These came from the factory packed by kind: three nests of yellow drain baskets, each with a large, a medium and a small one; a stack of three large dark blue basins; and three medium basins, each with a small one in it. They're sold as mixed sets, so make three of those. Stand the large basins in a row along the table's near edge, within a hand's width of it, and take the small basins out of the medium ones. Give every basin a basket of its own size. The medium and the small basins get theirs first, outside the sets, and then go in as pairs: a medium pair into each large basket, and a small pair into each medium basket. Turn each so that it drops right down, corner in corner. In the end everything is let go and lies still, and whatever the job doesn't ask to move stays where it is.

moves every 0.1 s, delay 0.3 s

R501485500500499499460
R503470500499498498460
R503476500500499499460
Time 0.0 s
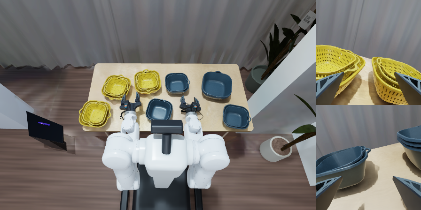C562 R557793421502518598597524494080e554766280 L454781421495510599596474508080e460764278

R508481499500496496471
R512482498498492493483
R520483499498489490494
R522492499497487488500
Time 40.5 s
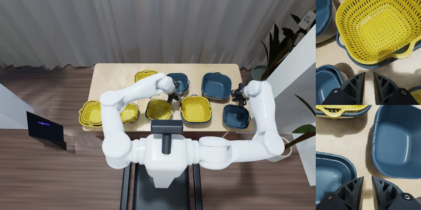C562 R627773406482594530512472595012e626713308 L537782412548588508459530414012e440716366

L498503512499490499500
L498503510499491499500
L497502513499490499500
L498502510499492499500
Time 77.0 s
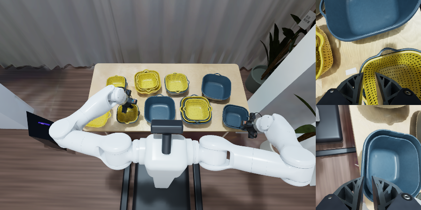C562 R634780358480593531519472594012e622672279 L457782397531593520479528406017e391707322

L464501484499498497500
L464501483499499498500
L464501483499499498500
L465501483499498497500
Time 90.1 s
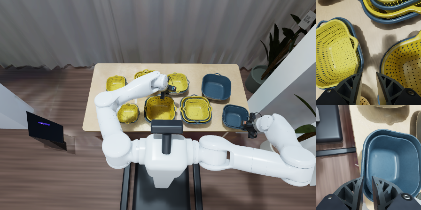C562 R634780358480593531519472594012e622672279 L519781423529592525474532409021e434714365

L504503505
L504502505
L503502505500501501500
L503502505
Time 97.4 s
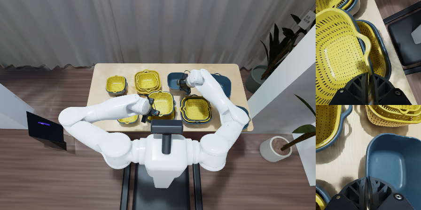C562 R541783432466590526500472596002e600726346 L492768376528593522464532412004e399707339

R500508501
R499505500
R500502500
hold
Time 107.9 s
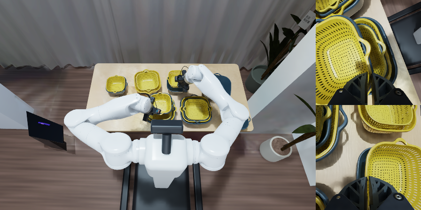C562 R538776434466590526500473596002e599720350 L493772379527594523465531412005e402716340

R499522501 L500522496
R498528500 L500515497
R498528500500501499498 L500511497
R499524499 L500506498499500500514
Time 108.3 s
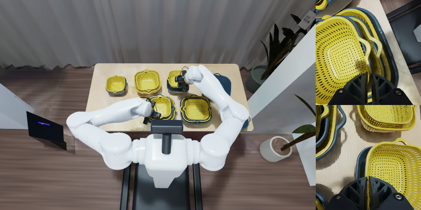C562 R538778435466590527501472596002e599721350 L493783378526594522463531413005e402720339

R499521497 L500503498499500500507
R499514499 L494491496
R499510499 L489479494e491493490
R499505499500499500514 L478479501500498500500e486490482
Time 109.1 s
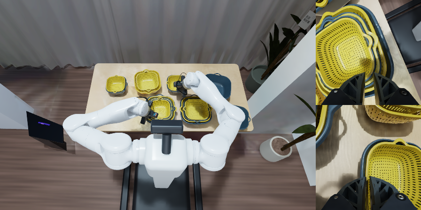C562 R537792435467590527502472596012e598726348 L486779379526594522464531412012e398717333

R516479493500501499506 L463500511499494500500
R519484493501501499500 L463500511499495500500
R522488493501502499500 L463500510499495500500
R523493492500502498500 L463500510499494501500
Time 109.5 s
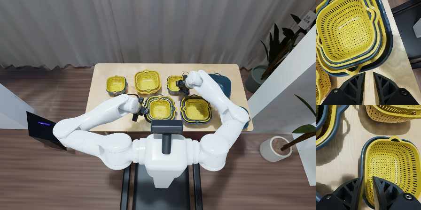C562 R541786432468591527503473596015e601724346 L475777383526594523469531410012e392712325

R523497492500503498500 L463500510499494501500
R524499493500503498500 L464499510499495500500
R524500493500502498500 L464500510499495500500
R524500493500502498500 L464500510499495500500
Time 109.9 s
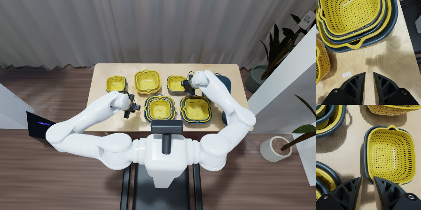C562 R551782429470591529505472596017e607721342 L461777388525594524475530408012e389706318

R524500493500503498500 L464499510499495500500
R524499493500503498500 L463499511499494500500
R524499493500503498500 L464499510499494500500
R524500493500503498500 L465499510499495500500
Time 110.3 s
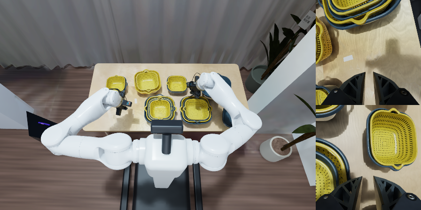C562 R561781426474592530508471595017e612719337 L447776393524594525480530407012e388702314

R524500493500503498500 L465498510500495499500
R524500493 L464498511500495499500
R524499493500502498500 L463498511499495500500
R524500493500503498500 L465498510499494500500
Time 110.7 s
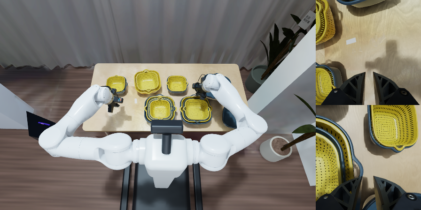C562 R571781423478593531512471595017e616717331 L434776398523594525486529405012e387700312

R523500493500503498500e507499486 L467498511500495499500
R524500493500503498500e507499486 L467498511500495499500
R524500493500503498500 L467498511499495500500
R524500493500503498500 L468498511499496499500
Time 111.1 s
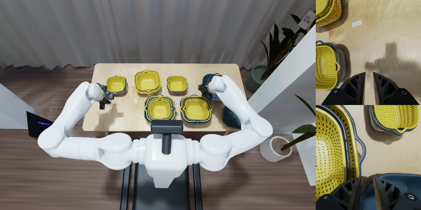C562 R581781420482593532515471594017e620715326 L420775403522594527493529405012e387700311

R522500493500503498500 L470498511500496499500
R514500495 L480499507500496500500
R513500496 L485499506
R515500496500501499500 L484499505500498500500
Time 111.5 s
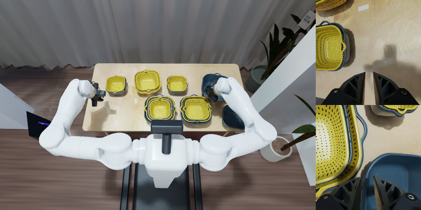C562 R592781417486594533519470594017e623713321 L405774409521594527499528404012e387701313

R517500496500503498500 L484499505
R512500496 L487500504499498499500e502509505
R509500497 L490500504e502509505
R508500497500501499500 L493503501
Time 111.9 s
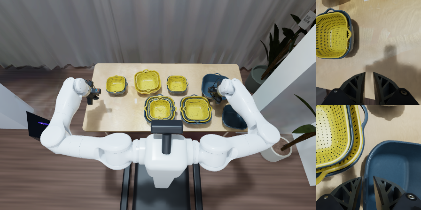C562 R598781415489594533520470593017e624712318 L399774411519594528502528404012e388702315

R508500498 L494503500499499500500
R507500498 L493501502
R507500498500501500500 L493500502500499500500
R507500498 L493499502
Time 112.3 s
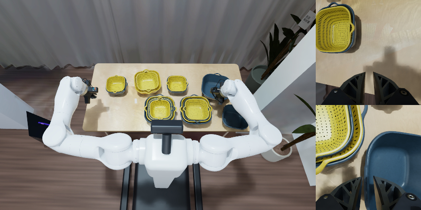C562 R601780414490594533521469593017e625711316 L395773413520594528503528404012e388704316

R504501498 L496500501
hold
hold
hold
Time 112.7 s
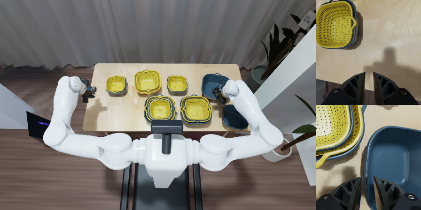C562 R604780413490594533522469593017e625710315 L393773414519594528504528404012e389705317

hold
R499511503501500499500
R498523506502500499500
R496525504
R498519503
R499512504
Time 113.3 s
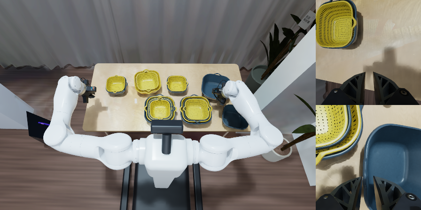C562 R604783414491593535522467592017e625711315 L393773414519594528504528404012e389705317

R499509502
R499505501500500500483
R499503500500500500483
R500501500500500500494
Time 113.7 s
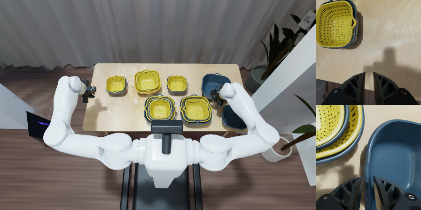C562 R604790416491593535522467592017e624713317 L393773414519594528504528404012e389705317

hold
R500485499
R500469499
R498450502
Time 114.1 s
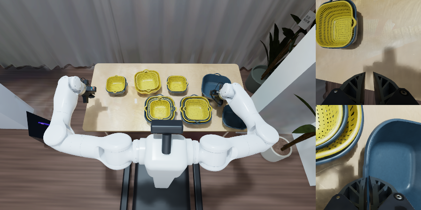C562 R604790416491593536522467592002e624713317 L393773414519594528504528404012e389705317

R496442503501499500498
R487450502502495500498
R480461501502492500498
R472477497501489500498
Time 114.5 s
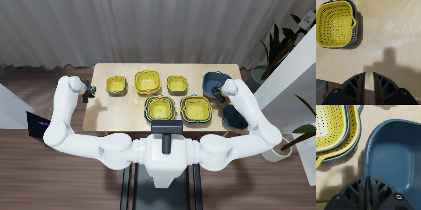C562 R603777415491594533521469593002e625710317 L393773414519594528504528404012e389705317

R468485497502488500498
R465493495501487500498
R465496495500487500498
R465499494500487500498
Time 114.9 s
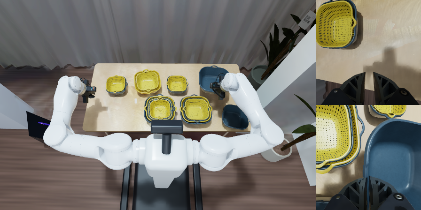C562 R592764414486593533508468594002e625708318 L393773414519594528504528404012e389705317

R465499495501487500498
R465499494500487500498
R465498494500487500498
R465498494501487500498
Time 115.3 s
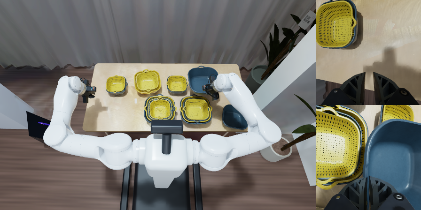C562 R580763412481593530492468594002e623709321 L393773414519594528504528404012e389705317

R465498494501487500498
R465499494500487500498
R466498494500487500498
R466498494500487500498
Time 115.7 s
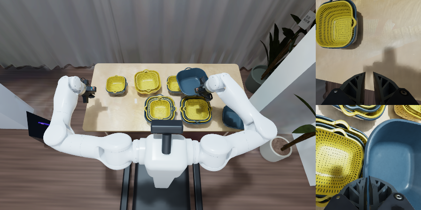C562 R566763410475593526475468591002e621711326 L393773414519594528504528404012e389705317

R465498495501488500498e491496517
R465499494501488500498e490494517
R466498494500487500498
R465498494500487500498
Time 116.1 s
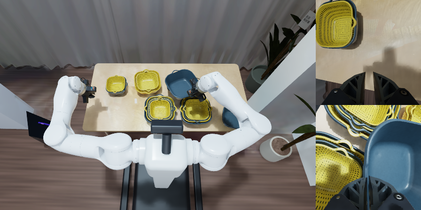C562 R552763408471593521459468585002e617713332 L393773414519594528504528404012e389705317

R466499495500487500498
R467499494500487500498
R467499495501488500498e485492519
R466499495501488500498e485489519
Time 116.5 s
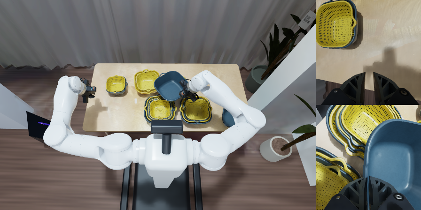C562 R537763405467593515443468576002e613713339 L393773414519594528504528404012e389705317

R467498495501487499498
R466498494500487500498
R467499494500487500498
R467499494500488500498e479490518
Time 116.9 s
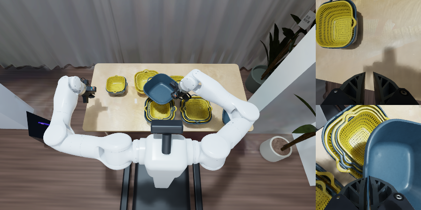C562 R523763403465593509430468564002e606711347 L393773414519594528504528404012e389705317

R466499495500488500498e478486518
R468499496501487499498
R467499495501488500498
R467499494500488500498
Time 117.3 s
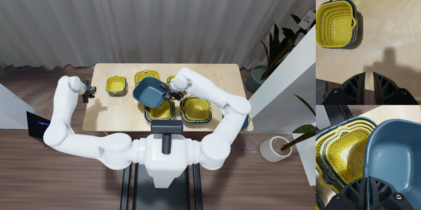C562 R509763401463593502420468550002e598710355 L393773414519594528504528404012e389705317

R467499495500487500498e472487515
R466499495500488500498e471484514
R468499496501488499498
R467500495501488500498
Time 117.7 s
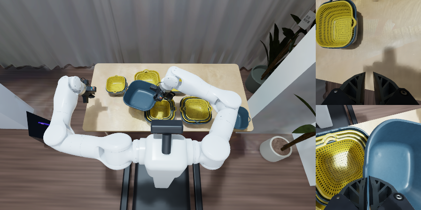C562 R495763398463593495412467534002e587708361 L393773414519594528504528404012e389705317

R467501495501488500498
R469508495501488499498e467492507
R471513495500489499498e467492505
R479521498500492499498
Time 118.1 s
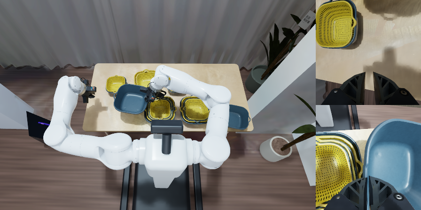C562 R479764396465593488407467515002e573704367 L393773414519594528504528404012e389705317

R484525499500495500498
R492519499
R497516499
R499516500
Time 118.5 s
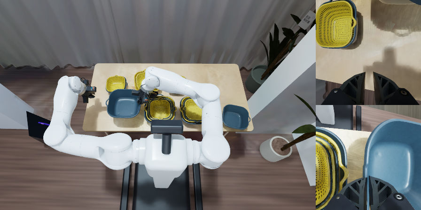C562 R470770395467593484406467504002e563704369 L393773414519594528504528404012e389705317

R499517499
R499514499
R499511500500499500498
R499509500
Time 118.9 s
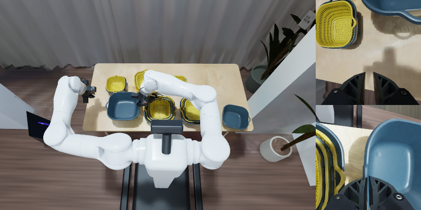C562 R469777395467593483405467503002e560707368 L393773414519594528504528404012e389705317

R499507500
R500507499
R499507499
R499507500
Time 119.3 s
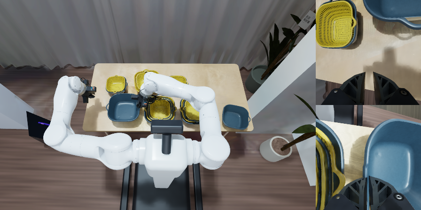C562 R469782395468593483405467502002e559710368 L393773414519594528504528404012e389705317

R499504500
hold
hold
hold
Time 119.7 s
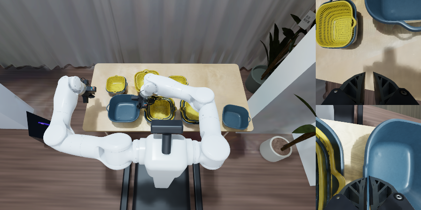C562 R468784395468593483405467502002e559711368 L393773414519594528504528404012e389705317

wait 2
R499509499501500501498
R498518499501501503498
R500517497
R502510499
R501504500500500500514
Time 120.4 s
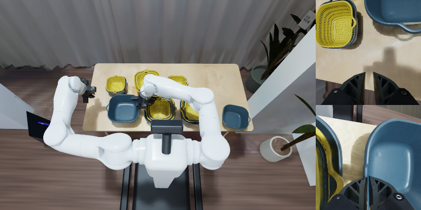C562 R468787395466593484406466502002e559712368 L393773414519594528504528404012e389705317

R501502500500500500510
R506488504500501500506
R512475507500502500500
R515475518500508500500
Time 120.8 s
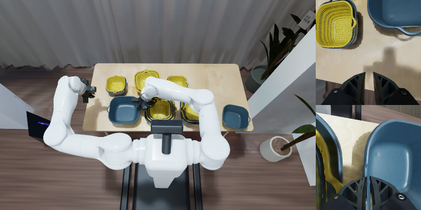C562 R468790395465592484406465502009e560714367 L393773414519594528504528404012e389705317

R516483522500513499500
R518491525500517498500
R517495526500519499500
R517498526499519499500
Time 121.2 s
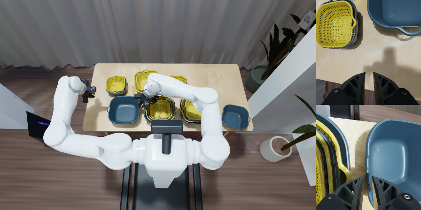C562 R472783399464592486407465510012e564711367 L393773414519594528504528404012e389705317

R517498525499519499500
R517498526499519499500
R517498526499519499500
R517498526499519499500
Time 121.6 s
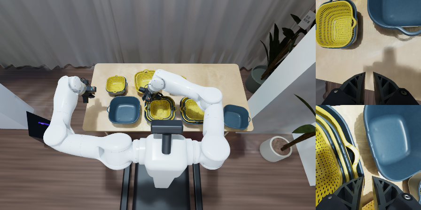C562 R481781410464593497414468539012e568710367 L393773414519594528504528404012e389705317

R517498526499519499500e504505498
R518498526500519499500e503506498
R516499524499518500500
R510500515499511500500
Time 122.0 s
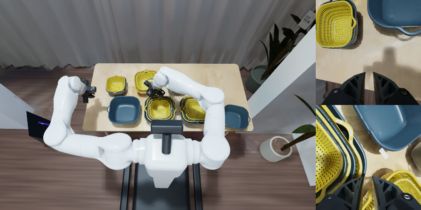C562 R487781420465594505425469559012e570710367 L393773414519594528504528404012e389705317

R508500512499509500500
R508499513499510499500
R508499512500509499500
R506498509500507500500
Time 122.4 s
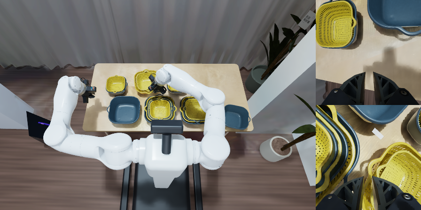C562 R493780428468594511439470574012e571711366 L393773414519594528504528404012e389705317

R505498509500506500500
R505499509500506500500
R504498507500505500500
R504498506500505500500
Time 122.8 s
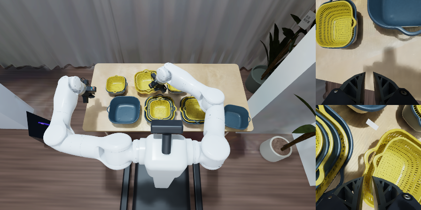C562 R496781432470594515448471581012e570711366 L393773414519594528504528404012e389705317

R504498506500505500500
R503498507500505500500
R502499504
R500499502
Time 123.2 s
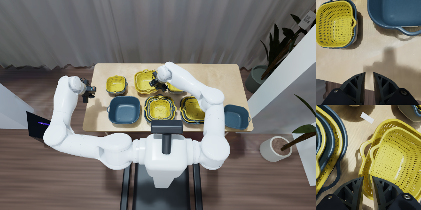C562 R498780435472594517455471584012e570711367 L393773414519594528504528404012e389705317

hold
hold
hold
hold
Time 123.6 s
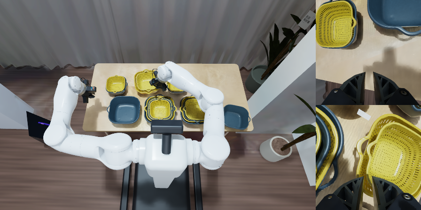C562 R499780436472594518458471586012e569711367 L393773414519594528504528404012e389705317

hold
R497509502
R495519503499500500500
R496522501
R498518501
R498513501
R499510501
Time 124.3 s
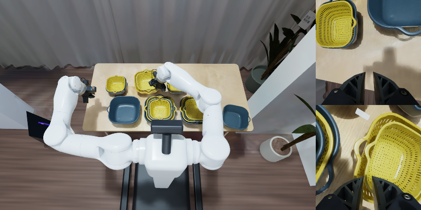C562 R497785437472594517458472586012e566713367 L393773414519594528504528404012e389705317

R500506500499500499488
R501504500499500499488
R500502499
R501502499
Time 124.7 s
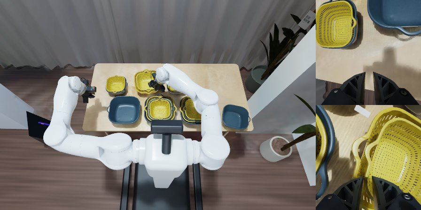C562 R496788438472594517458472586007e564714367 L393773414519594528504528404012e389705317

R501487499
R501472499
R500473502
R503473500
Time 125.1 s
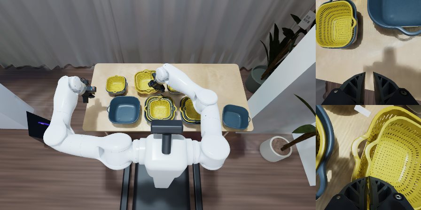C562 R496788438473595516457473586002e563714367 L393773414519594528504528404012e389705317

R507469497501501500499
R508465498
R515472493501501501499
R523478490
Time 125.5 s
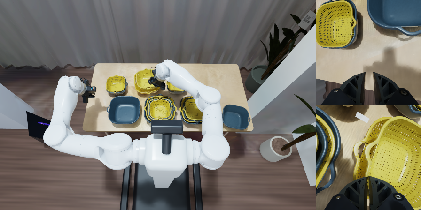C562 R498776437473595516458473587002e568709367 L393773414519594528504528404012e389705317

R529486487500502500499
R529492485500502500499
R530497484500502500499
R531499485500502500499
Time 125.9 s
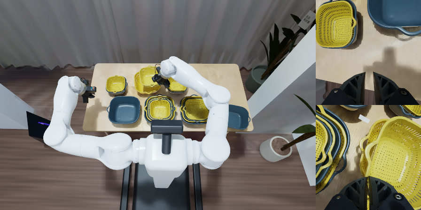C562 R506767432473595518460472587002e579705365 L393773414519594528504528404012e389705317

R531500484500502501499
R531500484500503501499
R531500484
R530500484500502500499
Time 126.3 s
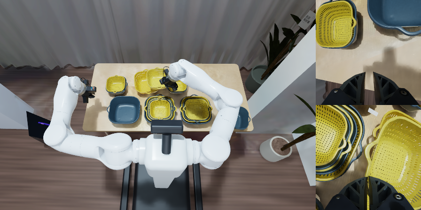C562 R517766427474595518462472588002e590705360 L393773414519594528504528404012e389705317

R530500484
R530500484501502500499
R531500484501503500499
R531500484
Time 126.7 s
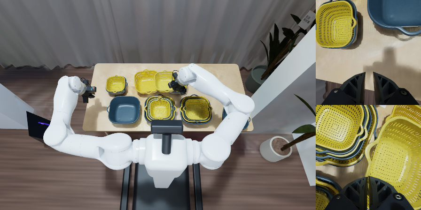C562 R530766420474595519465472590002e602705352 L393773414519594528504528404012e389705317

R531500485500502500499
R531500485500503500499
R531500484
R531500484500502501499
